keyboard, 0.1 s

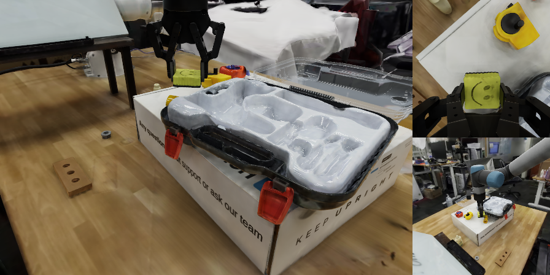R -36 153 503, -1 100 -1, 100 1 -5, 46. Camera 331, 0 51 86, 100 1 0

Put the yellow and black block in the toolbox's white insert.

> x40
